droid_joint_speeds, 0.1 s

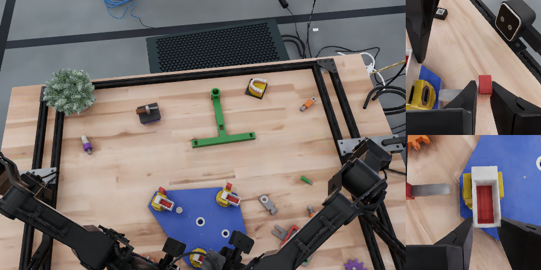R joints 37 134 110 -54 28 67, -227 -7 58, 28 42 -86, 83 -55 0, 22. L joints -36 105 58 3 -5 -4, -270 75 70, -35 -60 -72, -86 50 0, 10. Camera -247 8 884, 41 -3 -91, -10 -99 -2

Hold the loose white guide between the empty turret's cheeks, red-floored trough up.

[0.00, 0.03, -0.04, 0.07, 0.00, -0.01, 0.86, 0.00, 0.00, 0.00, 0.00, 0.00, 0.00, 1.00]
